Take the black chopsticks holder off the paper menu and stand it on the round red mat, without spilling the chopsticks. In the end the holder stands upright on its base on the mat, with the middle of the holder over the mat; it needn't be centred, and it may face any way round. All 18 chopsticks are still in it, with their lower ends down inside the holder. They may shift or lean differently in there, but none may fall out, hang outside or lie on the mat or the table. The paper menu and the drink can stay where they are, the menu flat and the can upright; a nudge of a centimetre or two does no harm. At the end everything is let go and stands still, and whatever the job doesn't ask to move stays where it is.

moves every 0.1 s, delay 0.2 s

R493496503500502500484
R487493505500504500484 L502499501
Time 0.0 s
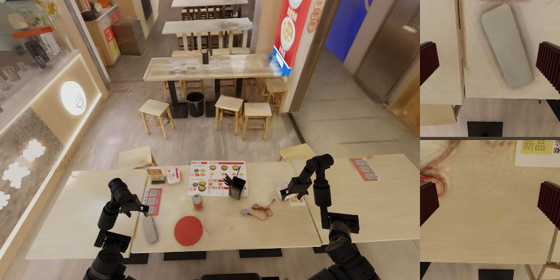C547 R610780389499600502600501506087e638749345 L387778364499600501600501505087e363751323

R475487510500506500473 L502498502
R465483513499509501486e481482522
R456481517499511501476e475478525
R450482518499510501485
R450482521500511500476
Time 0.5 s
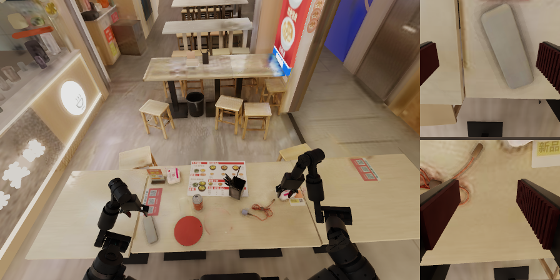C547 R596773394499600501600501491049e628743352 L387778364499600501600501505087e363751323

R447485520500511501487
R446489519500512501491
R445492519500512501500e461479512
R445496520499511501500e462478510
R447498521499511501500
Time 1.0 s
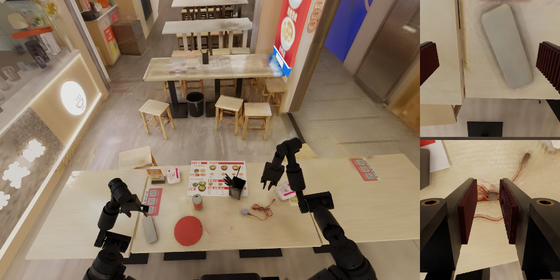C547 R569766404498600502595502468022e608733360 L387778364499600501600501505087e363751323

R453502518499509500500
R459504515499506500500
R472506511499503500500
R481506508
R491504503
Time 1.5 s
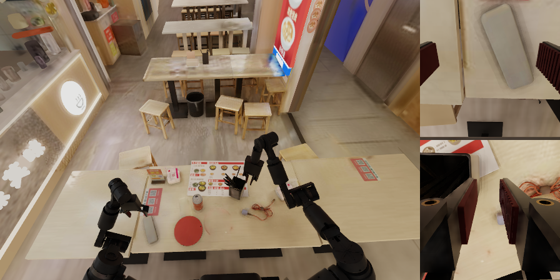C547 R548767412498600502589503455022e592724362 L387778364499600501600501505087e363751323

R498502500
hold
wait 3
R500510499
R499518500
R499525500500501500500
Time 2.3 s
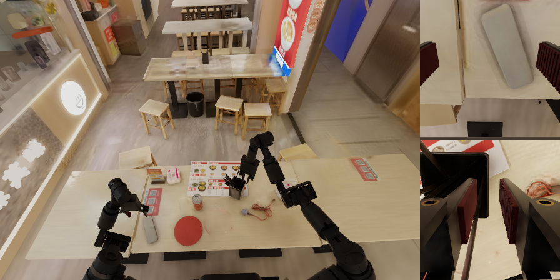C547 R545768414498600502589503455022e589723362 L387778364499600501600501505087e363751323

R499529500
R500528499
R500524499
R500517499
R500511500
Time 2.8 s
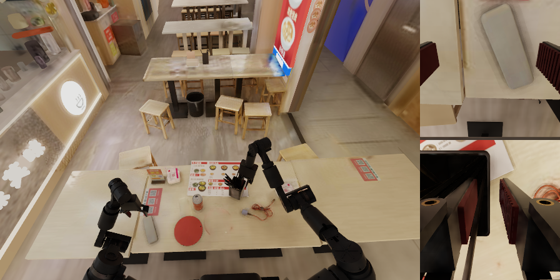C547 R544780414498600502589503454022e590729359 L387778364499600501600501505087e363751323

R500505500500500500478
R500502500500500500478
R500501500500500500487
hold
hold
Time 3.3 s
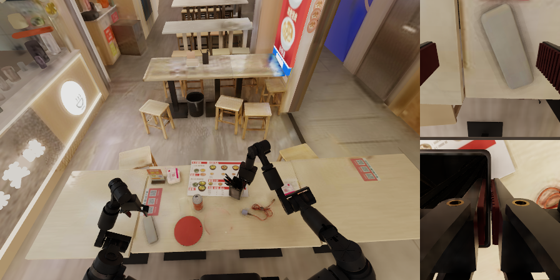C547 R544784414498600502589503454004e590731358 L387778364499600501600501505087e363751323

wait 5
R500496500
R500492500
R500485500
R501481500
R500483501
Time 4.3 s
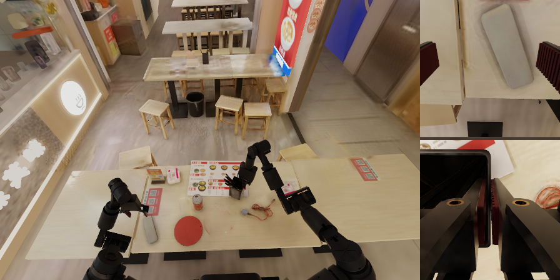C547 R545783413499600501589501454004e590731358 L387778364499600501600501505087e363751323

R499487500
R500493500
R500496500
hold
hold
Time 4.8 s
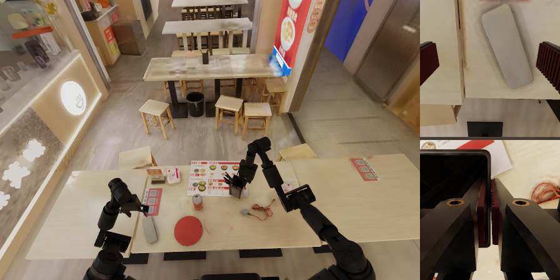C547 R544778413499600501589502455004e589728359 L387778364499600501600501505087e363751323

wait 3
R495500495
R491500490
R483500481
R476500473
R468499465
R464499460
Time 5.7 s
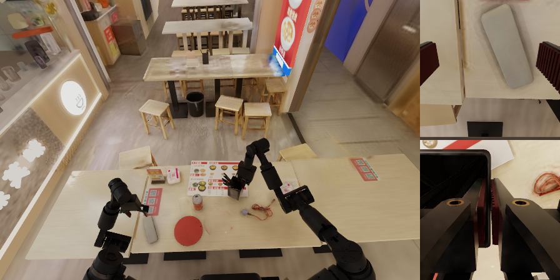C547 R540776408498600501588502453004e587730358 L387778364499600501600501505087e363751323

R462499458
R462500457
R462499457
R462499457
R462499457
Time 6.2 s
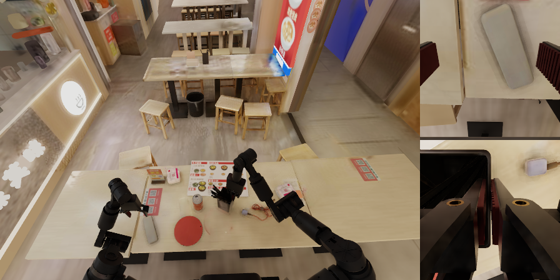C547 R523776387498600501588502453004e576734350 L387778364499600501600501505087e363751323

R462499457
R459499460e479496486
R457499463e479491489
R453499470
R450499474
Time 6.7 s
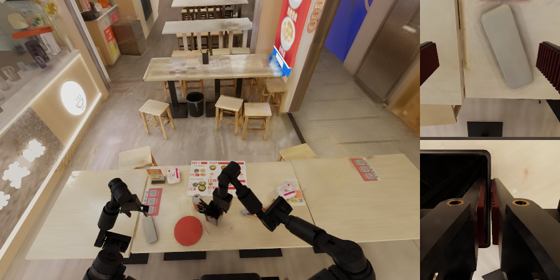C547 R502776364498600501588502453004e561733339 L387778364499600501600501505087e363751323

R446498481
R445499486e473464494
R451502489e479464498
R459506493
R470511494
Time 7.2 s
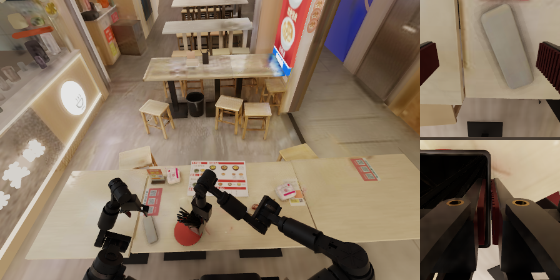C547 R479776355498600501588503453004e549722334 L387778364499600501600501505087e363751323

R479515495
R490514498
R497512500
R500508500
R500505500e506499507
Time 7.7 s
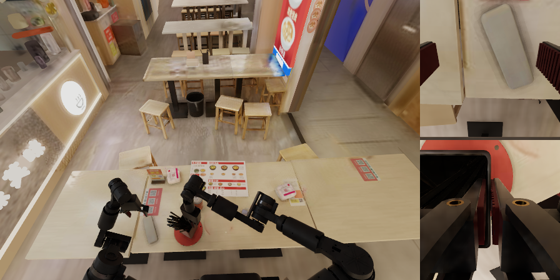C547 R467783353498600502589502454004e544711332 L387778364499600501600501505087e363751323

R500503500e505498507
hold
hold
hold
R500501500500500501520
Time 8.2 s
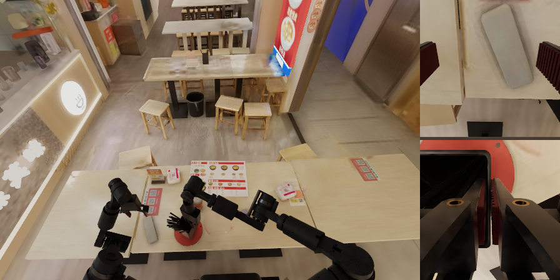C547 R467783352498600501589502454004e545711333 L387778364499600501600501505087e363751323

R500500500500500501520
R500500500500500500518
R501501500500500500505
hold
hold
hold
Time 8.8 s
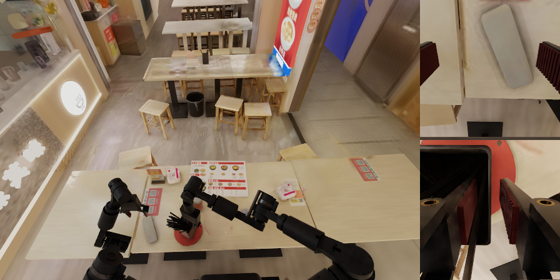C547 R466783352497600501589503454022e545711333 L387778364499600501600501505087e363751323

R500493500
R500487500
R500476500
R501467500
R501460500e499471507
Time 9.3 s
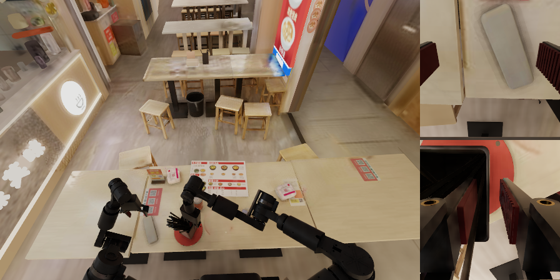C547 R467781351497600501589503454022e545709334 L387778364499600501600501505087e363751323

R500456500e499466506
R501458501
R501462501
R500472500
R500479500
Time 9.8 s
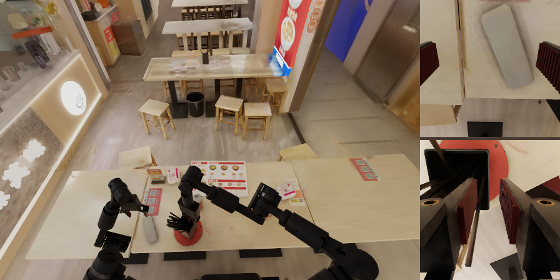C547 R467761351497600502589503454022e544697336 L387778364499600501600501505087e363751323

R500490500
R500497500e501493501
Re502495502
hold
hold
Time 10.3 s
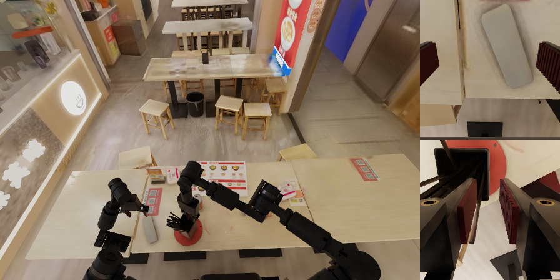C547 R467754351497600501589503455022e543692336 L387778364499600501600501505087e363751323

hold
hold
hold
hold
hold
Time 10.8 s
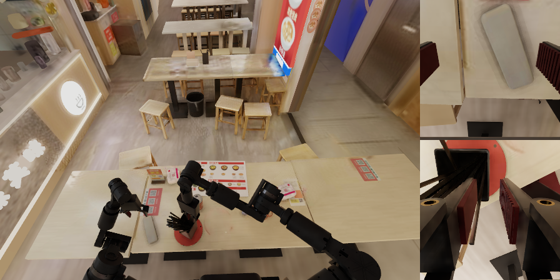C547 R467754351497600501589503455022e543691336 L387778364499600501600501505087e363751323

hold
hold
hold
hold
hold
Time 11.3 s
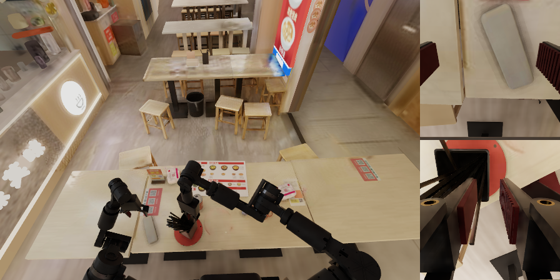C547 R467754351497600501589503454022e543691336 L387778364499600501600501505087e363751323

hold
hold
hold
hold
hold
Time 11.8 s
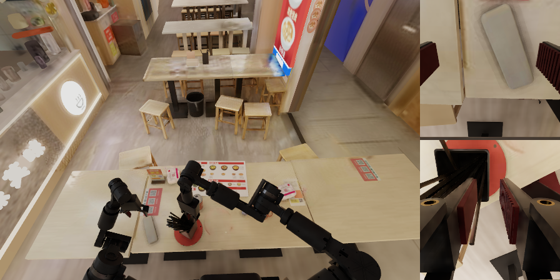C547 R467754351497600501589503454022e543691336 L387778364499600501600501505087e363751323

done
